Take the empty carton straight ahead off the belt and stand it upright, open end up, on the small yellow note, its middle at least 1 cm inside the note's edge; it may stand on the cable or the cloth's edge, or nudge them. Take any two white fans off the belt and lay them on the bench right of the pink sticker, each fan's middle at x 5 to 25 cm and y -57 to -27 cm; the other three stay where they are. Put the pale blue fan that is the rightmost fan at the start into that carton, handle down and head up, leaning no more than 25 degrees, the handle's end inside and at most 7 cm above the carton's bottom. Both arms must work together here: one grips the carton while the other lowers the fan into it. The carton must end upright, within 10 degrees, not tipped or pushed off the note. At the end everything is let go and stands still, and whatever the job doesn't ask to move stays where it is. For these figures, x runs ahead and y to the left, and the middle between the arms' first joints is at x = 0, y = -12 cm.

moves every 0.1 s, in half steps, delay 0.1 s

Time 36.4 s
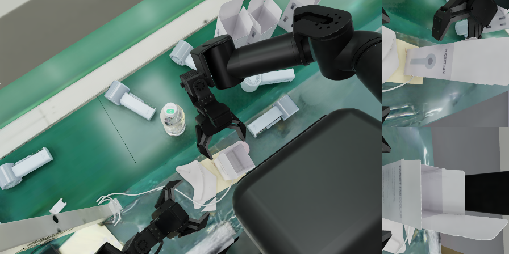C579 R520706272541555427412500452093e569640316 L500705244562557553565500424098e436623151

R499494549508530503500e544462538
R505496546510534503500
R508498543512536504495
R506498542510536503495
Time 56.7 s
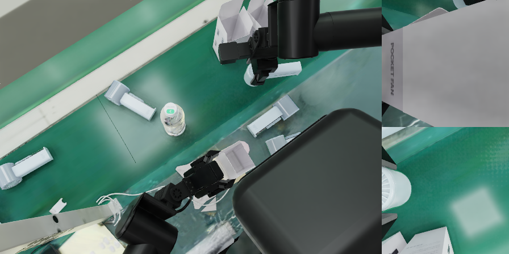C579 R541713332494600499486500599057e612630319 L521714263571557541550500413069e450651167

R499484502e500482510
R499486502e499480512
R498486509
R499488504
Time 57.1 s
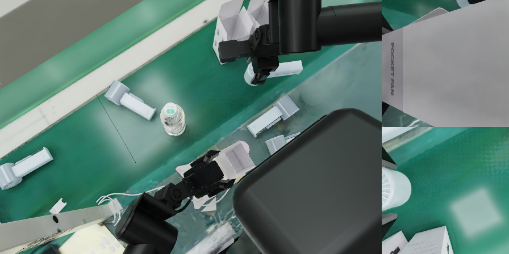C579 R541711332493600498486501599057e612628321 L521714263571557541550500413069e450651167

R500492500
R500496500
R499496502
R499496502
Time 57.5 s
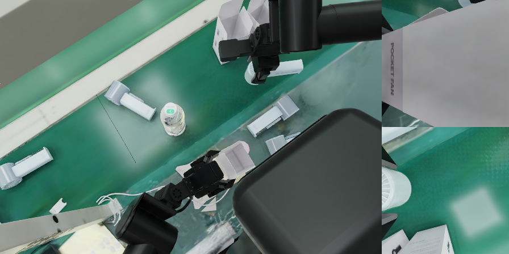C579 R541710332493600499486500599057e612627321 L521714263571557541550500413069e450651167

hold
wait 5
R491492488500496510490
R483484480499492519490
R478478466495486526490
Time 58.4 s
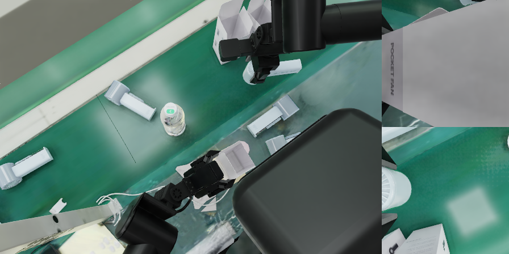C579 R539708331488599498484500599057e615626320 L521714263571557541550500413069e450651167

R474474458493484530490
R475472454491482533490
R473472453491482533490
R479472455489484532490
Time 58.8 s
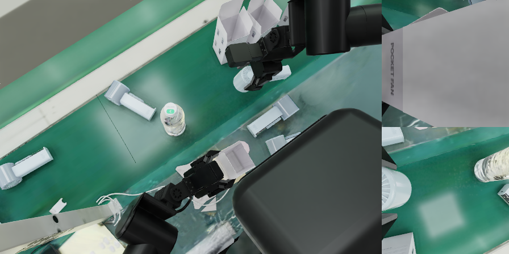C579 R532702322466594491472499596057e624621317 L521714263571557541550500413069e450651167

R476468452486484532490
R482462454487484530490
R481458451486484532490
R484454451485486531490
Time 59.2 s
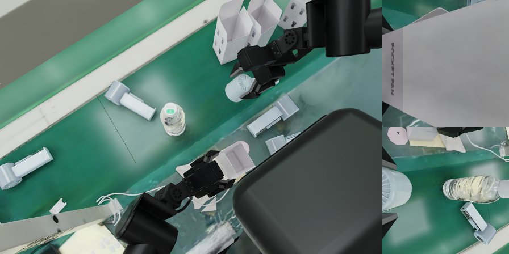C579 R526693313446581478461499592057e632615314 L521714263571557541550500413069e450651167

R489454452483486530490
R490446450482486531490
R491442448482488531490
R494440448480488530490
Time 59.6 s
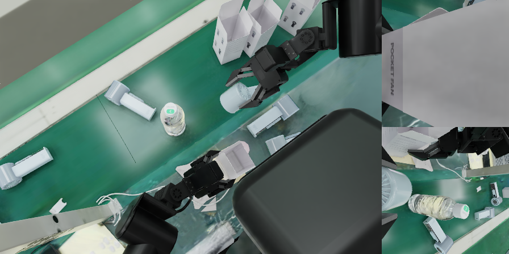C579 R522681303432563462451499587057e637610312 L521714263571557541550500413069e450651167

R495438446479486529490
R494438448479488529490
R494438448479488529490
R502444447480490527490
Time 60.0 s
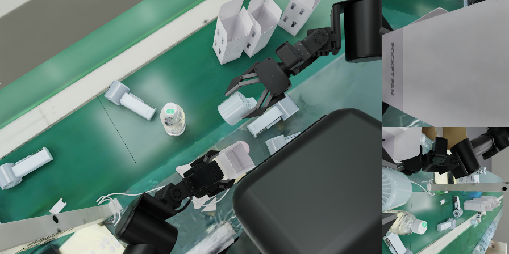C579 R520667292424540448443499582057e639609310 L521714263571557541550500413069e450651167

R508450449479494525490
R524464448482502521490
R538474446484508518490
R550486445484510515490
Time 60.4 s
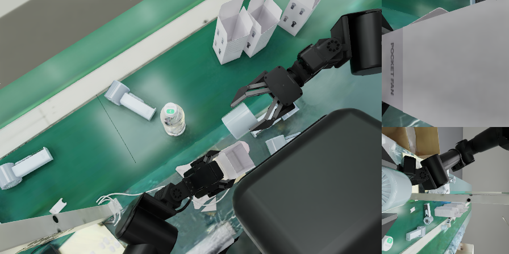C579 R522656282420519443442498581057e640608309 L521714263571557541550500413069e450651167

R555490446485512514490
R532496447485510514490
R507498443485508516490
R476512452487506518490
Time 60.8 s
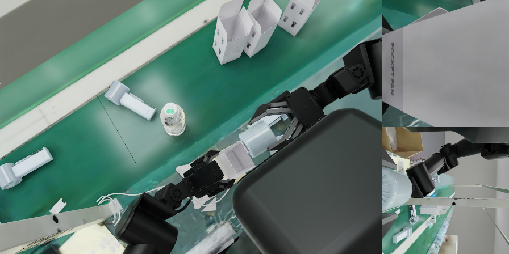C579 R529654272414504448448498586057e643607306 L521714263571557541550500413069e450651167

R460524460486502515490
R469544477491500508490
R490562490e488570469
R501574496e492562464
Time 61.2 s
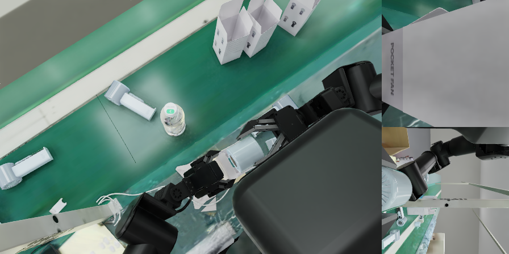C579 R524660266414494449449499586057e639622304 L521714263571557541550500413069e450651167

R501572496
R501544496
R500536497
R502540497
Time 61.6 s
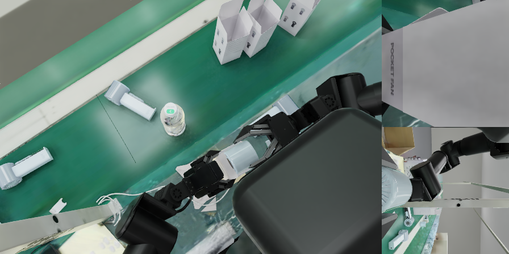C579 R524672266414494450450499586057e637632299 L521714263571557541550500413069e450651167

R502542494
R502528494
R502522494
R501522496
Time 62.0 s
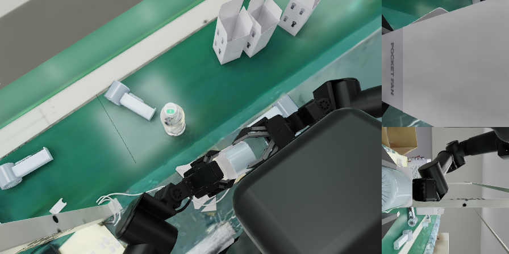C579 R524679266414494450450499587057e635636297 L521714263571557541550500413069e450651167

R502520494
R502516494
R502512494
R502510494
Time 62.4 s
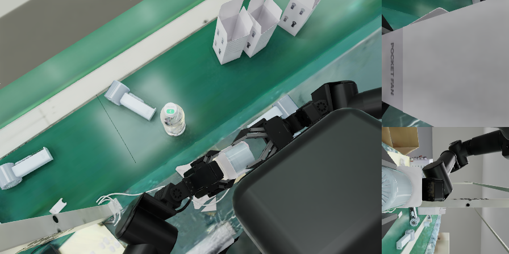C579 R524682266414494450450500587057e634639296 L521714263571557541550500413069e450651167

R502510494
R502512494
R502510494
R502506494
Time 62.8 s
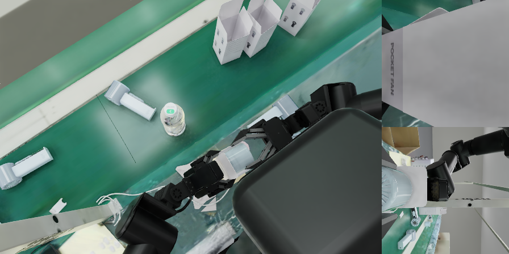C579 R524684266414494450450500587057e633640295 L521714263571557541550500413069e450651167

R502502494
R502500494
R502500494
R502500494
R502500497
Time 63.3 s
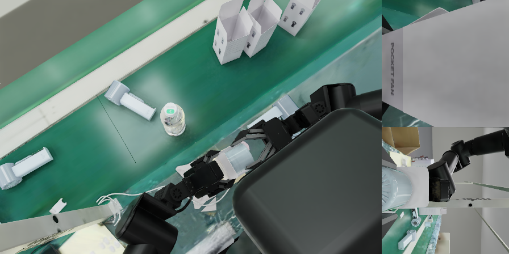C579 R524685266414494450450500587057e633641295 L521714263571557541550500413069e450651167

hold
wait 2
R500508497
R500514497
R500516497
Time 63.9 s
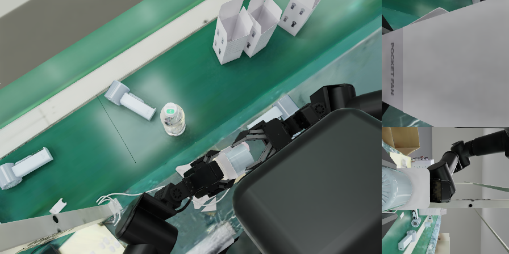C579 R524686266414493450450500586057e632641294 L521714263571557541550500413069e450651167

R498514499
R498512499
R498508499
R500508500
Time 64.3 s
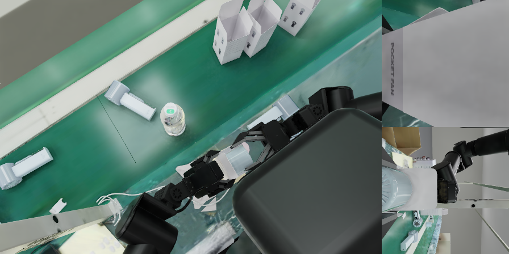C579 R524688265414493450450500586057e631643293 L521714263571557541550500413069e450651167

R500508500
R500510500
R498506499
hold
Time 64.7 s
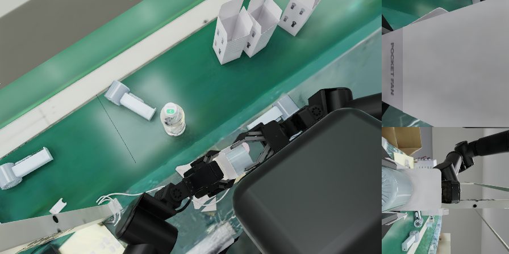C579 R524690265414493450450500586057e630644293 L521714263571557541550500413069e450651167

hold
hold
hold
R500500500500500500514
R500500500500500500513
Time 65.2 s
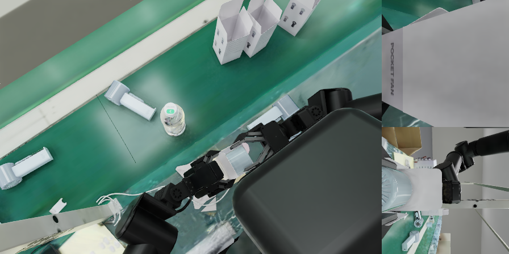C579 R524690265414493450450500586057e630644292 L521714263571557541550500413069e450651167

R500500500500500500512
hold
hold
hold
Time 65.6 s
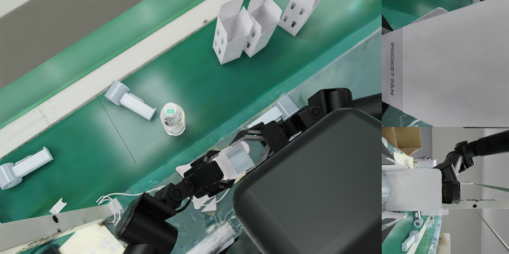C579 R524690265414493450450500586069e630644292 L521714263571557541550500413069e450651167

hold
L500500500500500500528
L500500500500500500528
L500500500500500500524
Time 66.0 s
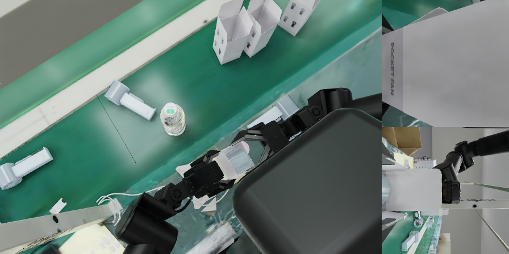C579 R524690265414493450450500586069e630644292 L521714263571557541550500413079e450651167

L500500500500500500508
hold
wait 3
R511484508 L488486493500498500500
R524470515 L476472485500496500500
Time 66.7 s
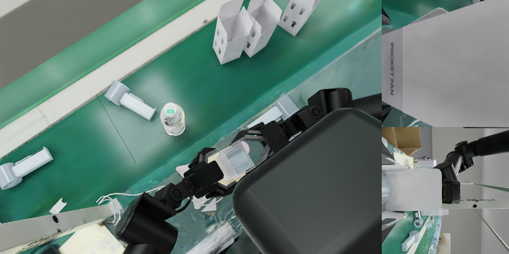C579 R524690265414493450450500586069e631643293 L521714263571557541550500413095e450651166

R539452524 L461456476500494503500
R549438529 L453444470499494502500
R549438531 L453444470500494500500
R545444526 L455452474500494503500
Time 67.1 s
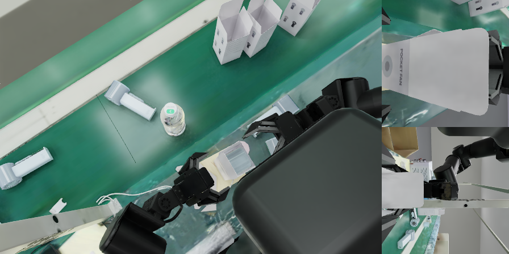C579 R532680270414493449449500586069e637634297 L514704259570557544553500415095e444643161

R535456521 L465460477
R525466516 L473468480500496500500
R514482508 L486484489
R505494504 L495496494
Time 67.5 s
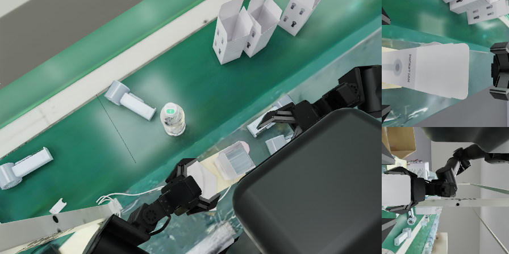C579 R538672273414493450449500586069e641624300 L507697255568557546556500417095e439633156

hold
hold
hold
hold
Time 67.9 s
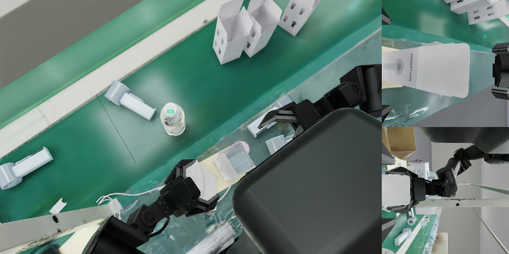C579 R539671273414494450449500586069e641623300 L507696255568557546556500417095e439632156

hold
hold
hold
hold
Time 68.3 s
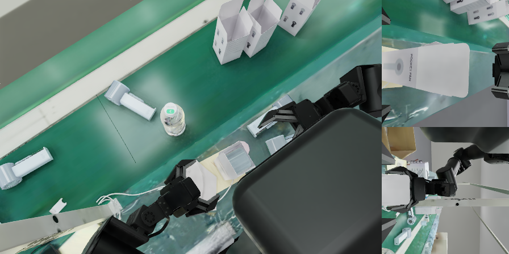C579 R539671274414493450450500586069e641623300 L507696255568557546556500417095e439632156

hold
hold
hold
hold
